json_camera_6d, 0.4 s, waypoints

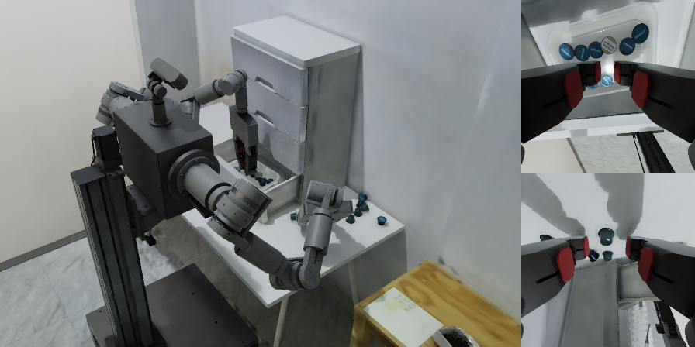R 220 187 1995, -6 24 97, -100 4 -7, 91. L -60 -18 2178, 5 79 61, 42 54 -73, 38. Camera 1316, 0 -83 -56
{"right": {"position": [0.220, 0.187, 1.995], "rotation": [0.054, 0.969, -0.241, -0.997, 0.038, -0.070], "gripper": 0.091}, "left": {"position": [-0.060, -0.018, 2.178], "rotation": [0.907, -0.289, 0.305, 0.417, 0.536, -0.734], "gripper": 0.038}}

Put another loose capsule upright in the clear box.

{"right": {"position": [0.220, 0.191, 2.001], "rotation": [0.055, 0.969, -0.241, -0.997, 0.039, -0.069], "gripper": 0.066}, "left": {"position": [-0.063, -0.095, 2.128], "rotation": [0.866, -0.388, 0.316, 0.487, 0.512, -0.707], "gripper": 0.090}}
